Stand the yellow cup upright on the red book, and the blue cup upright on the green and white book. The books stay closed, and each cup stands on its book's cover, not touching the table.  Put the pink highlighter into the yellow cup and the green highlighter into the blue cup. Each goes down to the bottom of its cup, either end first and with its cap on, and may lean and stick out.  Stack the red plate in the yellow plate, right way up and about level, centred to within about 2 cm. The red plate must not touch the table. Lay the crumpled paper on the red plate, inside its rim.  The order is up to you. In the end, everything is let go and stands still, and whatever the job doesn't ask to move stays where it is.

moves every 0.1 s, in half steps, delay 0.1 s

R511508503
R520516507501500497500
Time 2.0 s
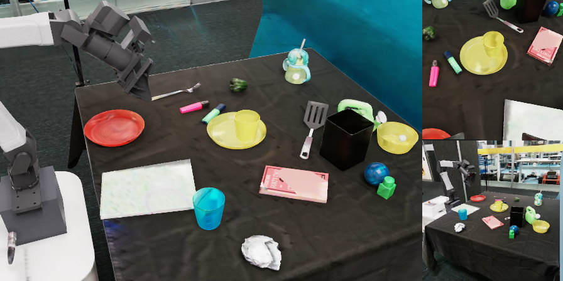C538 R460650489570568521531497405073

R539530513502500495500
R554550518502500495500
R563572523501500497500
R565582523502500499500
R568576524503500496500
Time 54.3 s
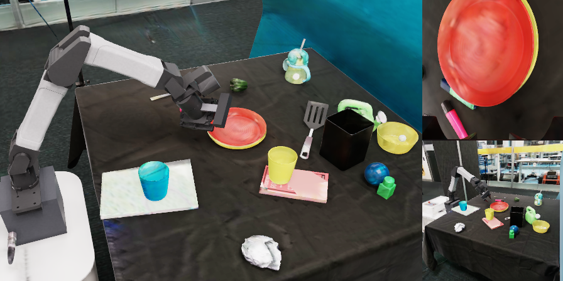C538 R486692519533583545480553417040

R487474571469462460500
R494476576469462460500
R501474577469462460500
R515470581469464460500
R520480578469466465500
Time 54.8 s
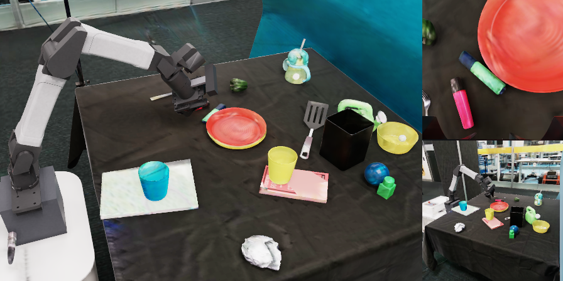C538 R481690534538583540509540409040

R515500549474476478500
R508518535473480485500
R503522526474482489500
R509514529475482488500
R509506529480484488500
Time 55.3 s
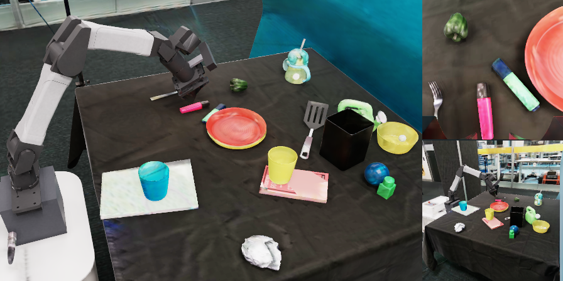C538 R483688546544582537529526408040

R503502530483484489500
R502504524486486492500
R503508519487488493500
R506510515487490493500
R506510515487490493500
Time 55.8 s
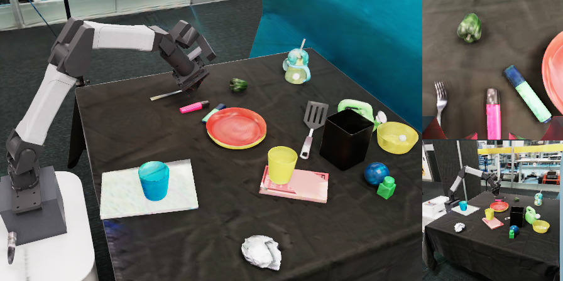C538 R484687552546581535537518409040

R503508519488490495500
R502506517488490495500
R501506511491494496500
R500508504492496498500
R502508499493496499500
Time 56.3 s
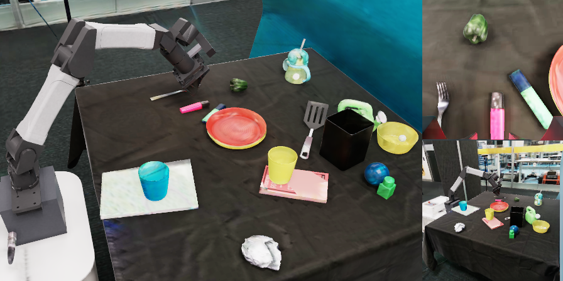C538 R484688554547581534541514410040

R502508499496496500500
R503508501496496500500
R503506501
R501504502
hold
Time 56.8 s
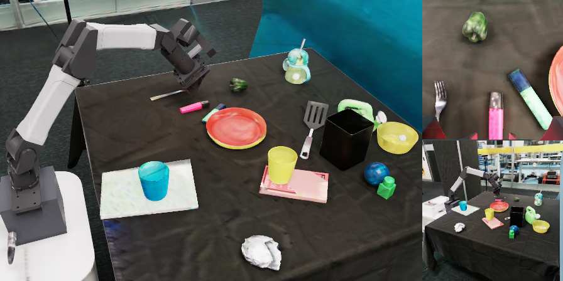C538 R485689554547582533542512410040

hold
hold
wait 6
R516512507
R529524516
R541538521
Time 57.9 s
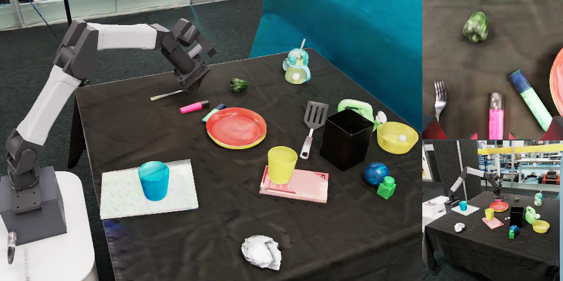C538 R487689556548581534543512410040

R541546516499502503500
R526536506
R520532503
R519524501
R522518502
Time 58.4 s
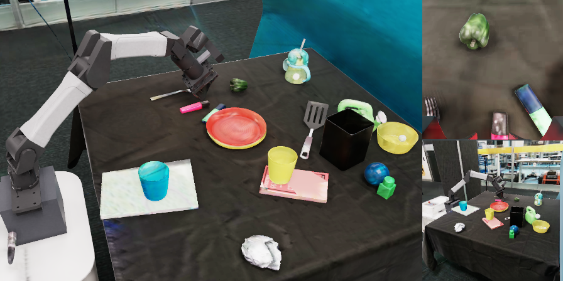C538 R492696560547582533543512410040

R519522501
R513524495
R511524494
R508518493
R508516493
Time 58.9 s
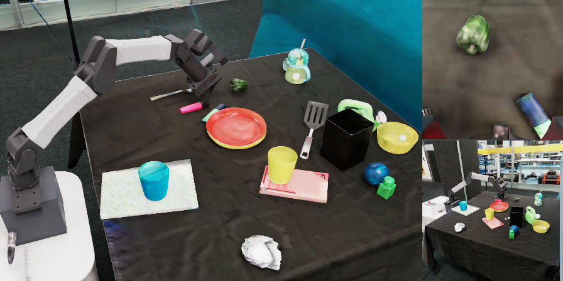C538 R494700562547581533543512410040

R511516494
R511518494
R511520494
R508518493
R508512493
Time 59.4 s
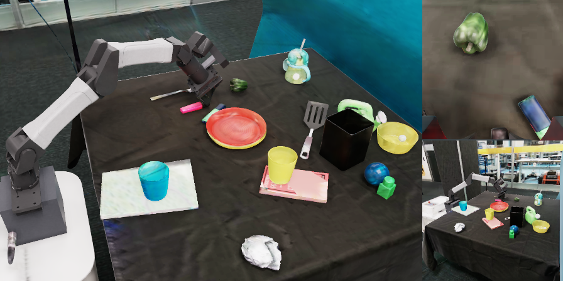C538 R495702562547582533543511410040

R505508493
R505506493
R505504493
R504504491
R505504493
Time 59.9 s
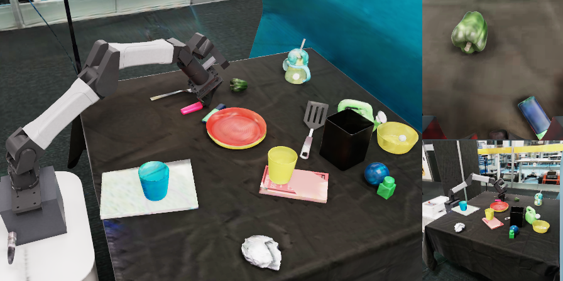C538 R496703562547582533543511410040

R503504494
R499504498
R496504502
R495502503
R495502503
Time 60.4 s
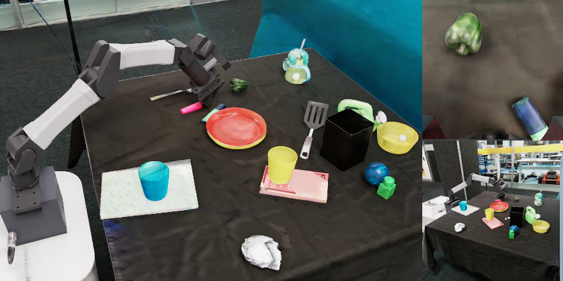C538 R497703561548582532542511410040

R496504502
R498502501
hold
R497502499498502501467
R497502499498502501467
R499502498498502501480
R501502497498502501487
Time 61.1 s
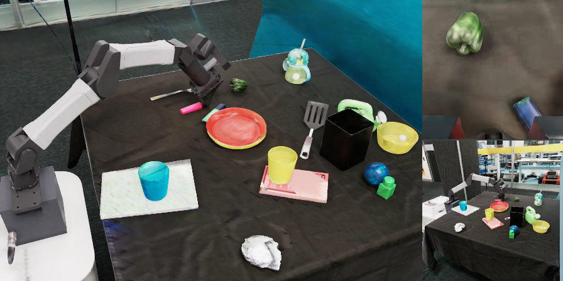C538 R496703561547582533542512410021

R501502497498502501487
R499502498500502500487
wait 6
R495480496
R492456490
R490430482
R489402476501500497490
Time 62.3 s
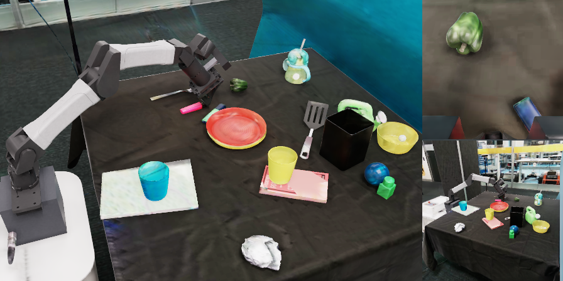C538 R496703561547582532542512410021

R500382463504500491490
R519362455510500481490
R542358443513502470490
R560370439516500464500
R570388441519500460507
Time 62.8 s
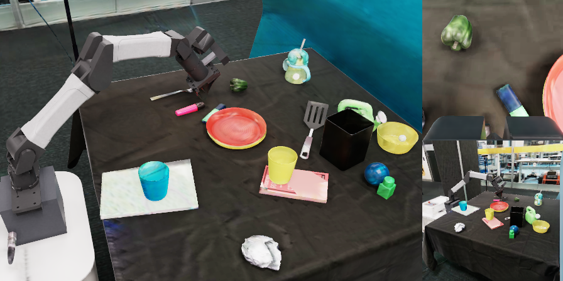C538 R495693552547583530540510409002

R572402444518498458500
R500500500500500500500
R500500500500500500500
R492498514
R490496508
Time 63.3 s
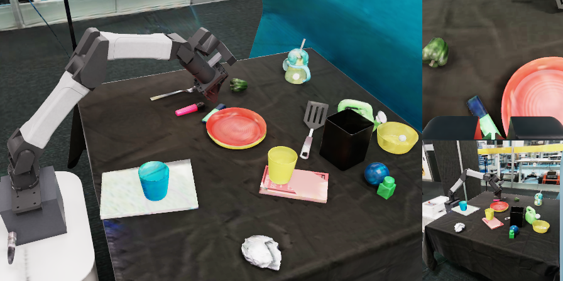C538 R502690543554579529538508408004

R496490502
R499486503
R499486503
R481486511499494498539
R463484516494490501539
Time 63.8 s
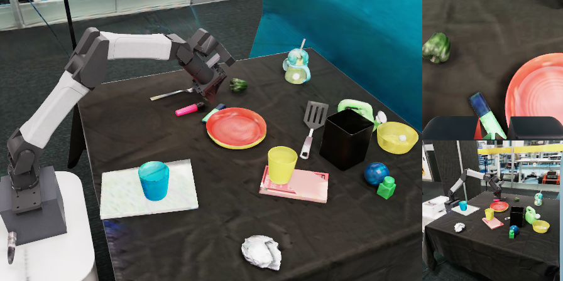C538 R501691542553579529538508408010

R439480527490484503527
R428466535488480502505
R439460529490482499500
R447454520492484498500
R459452509491486496500
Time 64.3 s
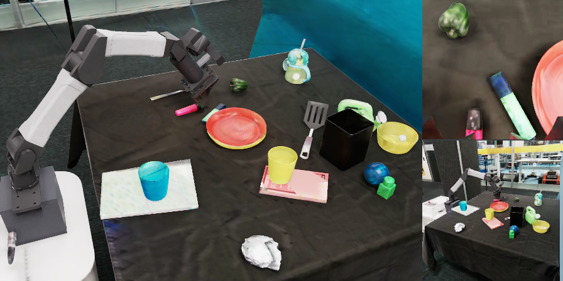C538 R490694548545584528546505412044

R463454507491488496500
R468456504493490495500
R477458504495492496500
R476456506497492495500
R481456506499492494500
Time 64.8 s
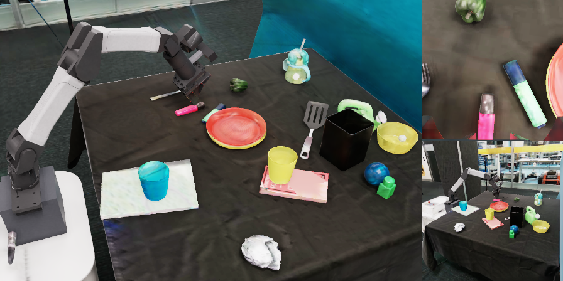C538 R484694549542587526551501414044

R482454505499492494500
R481454506499492494500
R482454508499492494500
R483456507499494494500
R489456506501494493500
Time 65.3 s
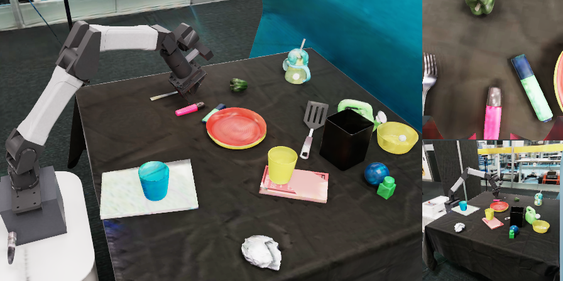C538 R480694550540588525554500416044

R495454503501496490500
R501452502501496490500
R501454502502498492500
R502454504504498491500
R503454505504498491500
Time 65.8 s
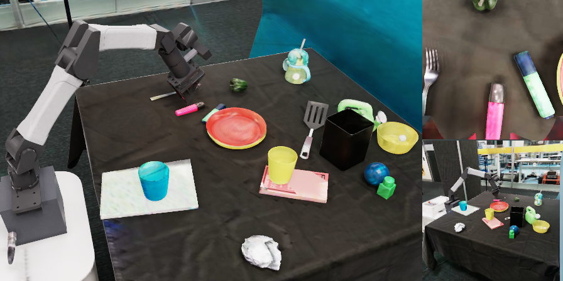C538 R479694550539589524555499416044

R503456505504498491500
R503468505503498494500
R502484504
hold
R503504501
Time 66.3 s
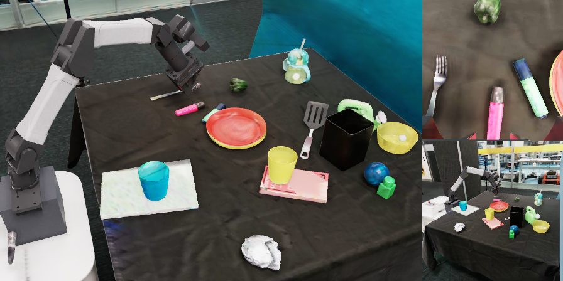C538 R479687551543587527556498417044

R503504501
R503506501
R500508500
R500510500
R500510500
R500510500
R500510500
R500510500
R500510500
R500508500
R500508500
R500508500
R500508500
R500506500
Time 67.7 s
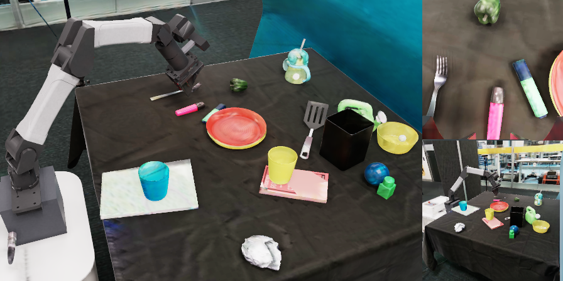C538 R479687551542587526556498417044

hold
hold
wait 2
R512512505500504500500
R524526510500506500500
R536538515500510500500
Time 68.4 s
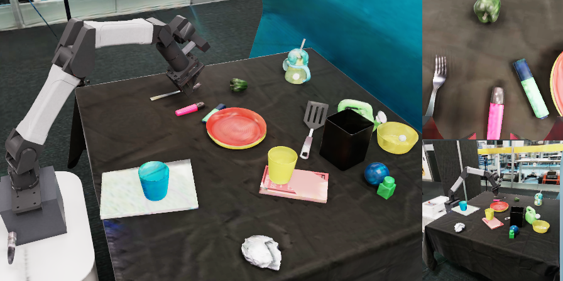C538 R480688552542587526556498417044

R539546513498514501500
R538546511498514501500
R534540508498514501500
R523526501498512501500
R519520497499510503500
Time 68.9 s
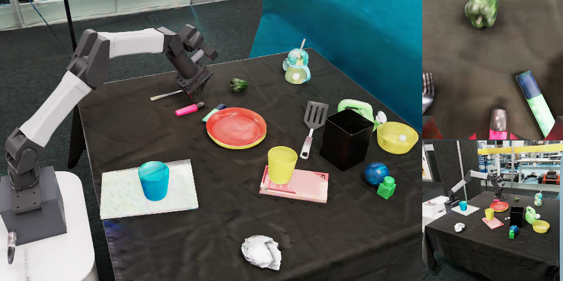C538 R486698556544587524552497415044

R515518494499510503500
R513512495501508502500
R511516494498506501500
R506518494498506501500
R508518498
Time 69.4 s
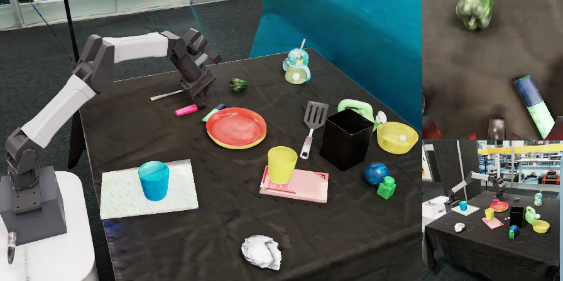C538 R489701557544587523550497413044

R508520498
R511520499
R512518500
R513510502
R513502502
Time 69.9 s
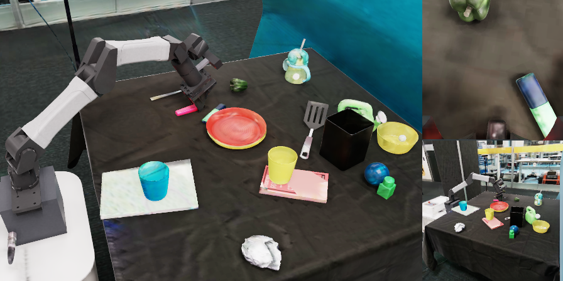C538 R489705557543588521549496413044

R512502500
R509502500
R509500500
R509500500
R508502498
R506502499
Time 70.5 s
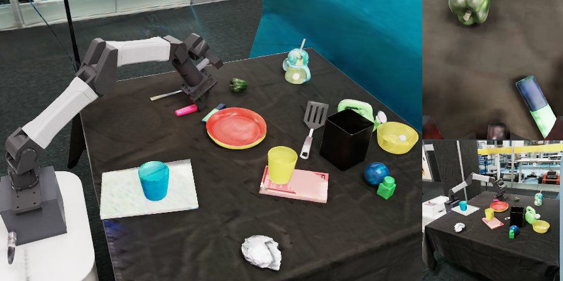C538 R490705557544587521548497413044

R504502498
R502502499
hold
hold
R497502499
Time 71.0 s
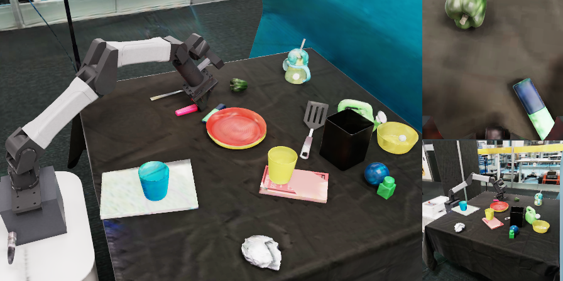C538 R491705557545587521547497412044

R496504497
R497502499499500503463
R497502499499500503463
R497502499499500503477
R495502496498500501487
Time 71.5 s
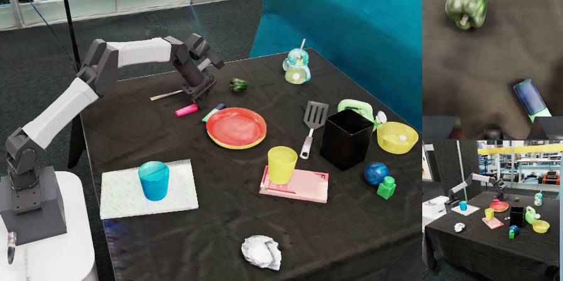C538 R491705557545587522547497412021

R495502496498500501487
R495502496498500501487
R495502496
R495502496
R495502496
R495502496
R495502496
R496502497
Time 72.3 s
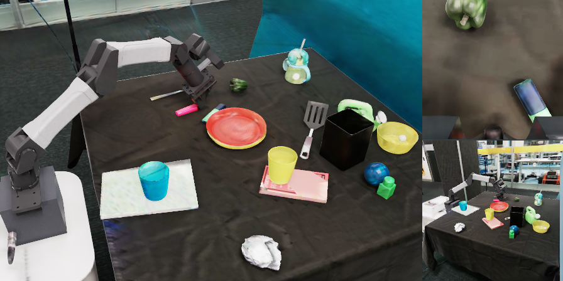C538 R491705557545586522547497412021

R495502496
R495502496
R496502497
R496502497
R496502497
R496480493
R496458489
R497432479
R505406477503500496490
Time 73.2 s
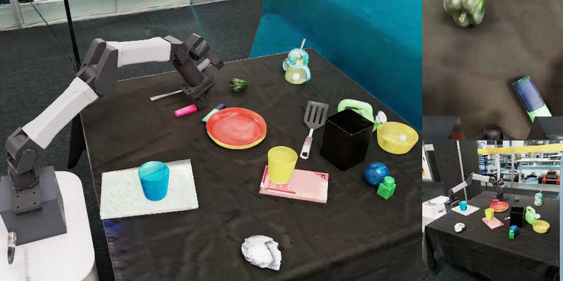C538 R490705556543588520547496412021

R527392471508500486490
R540384464513500479490
R554378457518500470490
R570380457521500463490
R583386464524500457490
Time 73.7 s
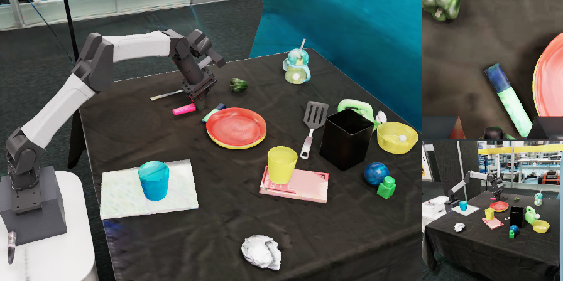C538 R491697544543589516544494410021

R588394470525500454490
R586400469523498455490
R585396471523496455490
R585390471522496453490
R586384469524496452490
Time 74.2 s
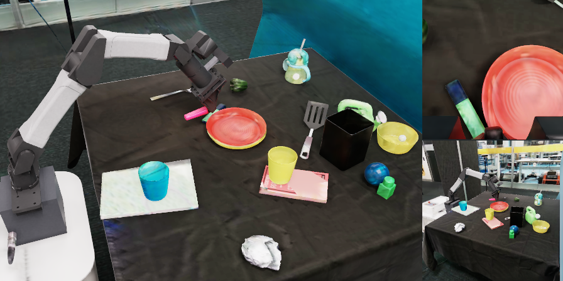C538 R502691531556581518539493408021

R583382468523496451490
R583382468523496451490
R582382466521496452490
R580382467521496452490
R579382465520496453490
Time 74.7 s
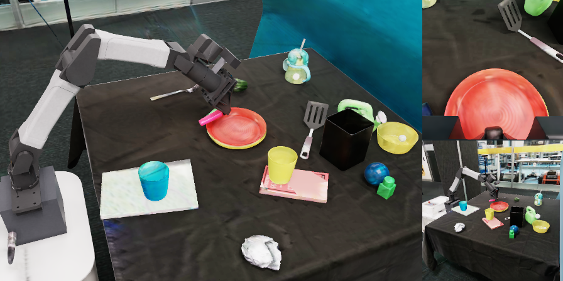C538 R514684519569570520534493406021

R575380463520494453490
R575378463519494451490
R572376460517494452490
R572376460516496450490
R572374460516496450490
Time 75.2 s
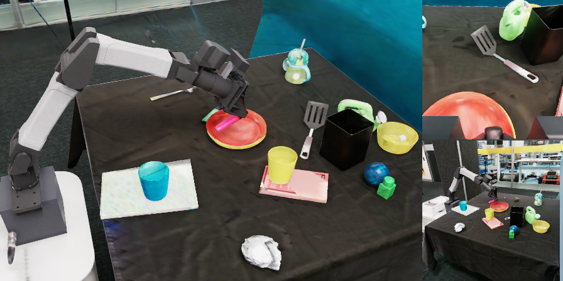C538 R526678507579557522530495405021

R569376460516496450490
R568376458514494451490
R569382455514494451490
R569388455512494452490
R571392454512496452490
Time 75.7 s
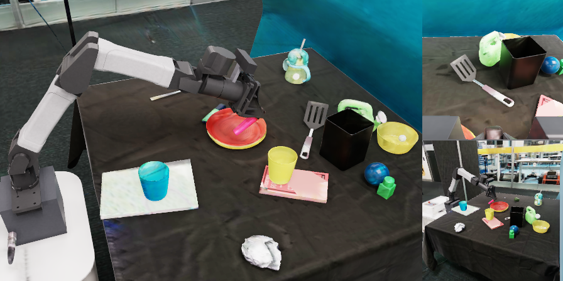C538 R537668495588541522525497403021

R572398456511496453490
R574408457511496453490
R574414457511496453490
R572418453512496455490
R569418455512496455490
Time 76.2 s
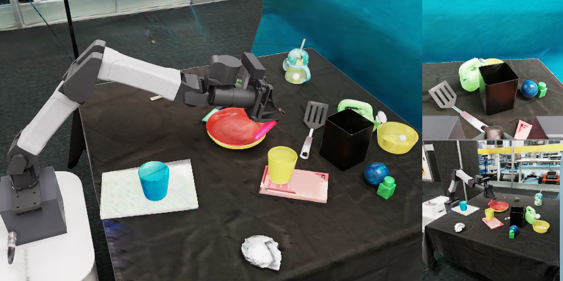C538 R549661482595524520522498402021

R553420471508496461490
R546422479507494464490
R540426485507494464490
R540428485507494464490
R534436491506494469490
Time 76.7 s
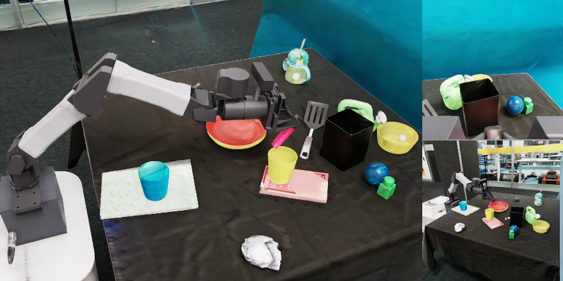C538 R559658473598510519519500402021

R527440494503494473490
R521444493503494476490
R519446497503494476490
R520452498503494476490
R520456498503494476490
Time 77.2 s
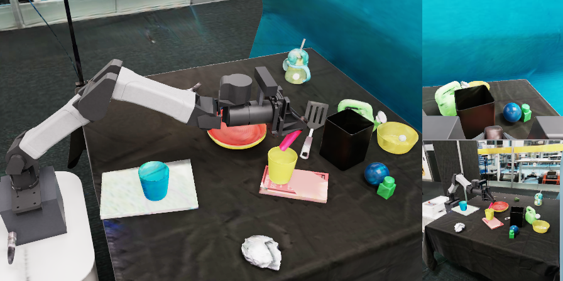C538 R561658470598506518518501402021

R517460498503496476490
R517458498503496476490
R513450499502496478490
R513448502500494479490
R511444503500494479490
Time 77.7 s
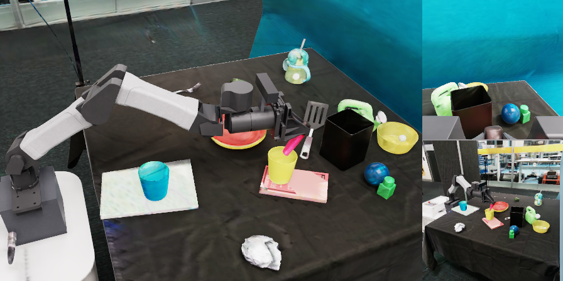C538 R563660469598504518518501402021

R510444506500494479490
R507446505501494481490
R508448507501494481490
R507452505500496484490
R504466503500498488490
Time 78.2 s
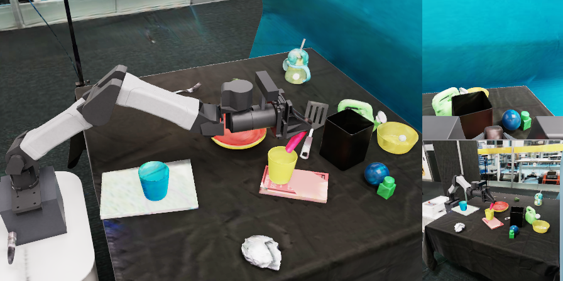C538 R564656469598499520520501402021

R501484502
hold
R500508500
R500508500
R499508498
R499508498
R500508500
R500508500
R500508500
R500508500
R500508500
R500508500
R500508500
R500508500
R500506500
R500506500
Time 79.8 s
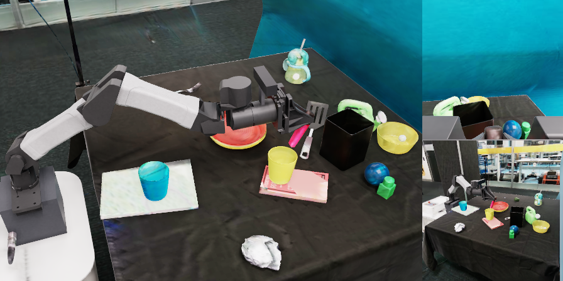C538 R564652469598494520521500402021

hold
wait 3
R500514500
R497528499
R495542498
R492550498
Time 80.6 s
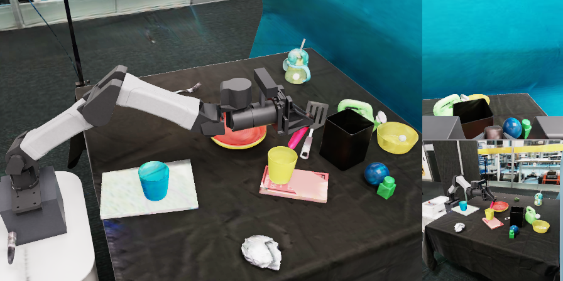C538 R564655469598496520521501402021

R488546495
R487536493499500494490
R484526493500500491490
R484516493499500489490
R490500494498500488490
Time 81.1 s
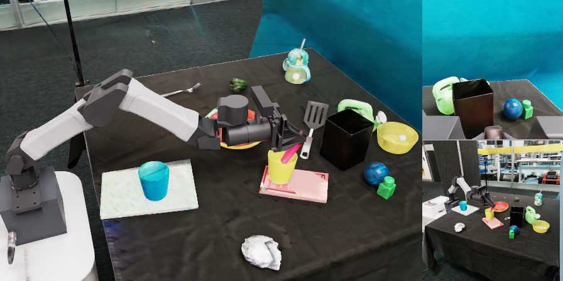C538 R561668469598500520520502402021

R491494496498498488490
R492490498499498487490
R489496497499498489490
R490498499500498491490
R492496498500498491490
